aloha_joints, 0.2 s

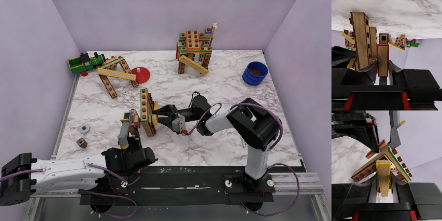R joints 40 112 44 69 -60 -53, 255 87 131, -19 98 0, 59 11 80, 31. L joints -74 54 22 -34 -53 112, 200 183 117, 83 0 -56, -6 99 -10, 31. Camera -107 49 848, 48 -1 -88, -1 -100 0
[-1.286, 0.941, 0.382, -0.599, -0.923, 1.959, 0.36, 0.706, 1.954, 0.760, 1.208, -1.051, -0.929, 0.36]

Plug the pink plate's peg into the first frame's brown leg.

[-1.272, 0.896, 0.332, -0.572, -0.922, 1.997, 0.00, 0.706, 1.954, 0.760, 1.208, -1.051, -0.929, 0.00]
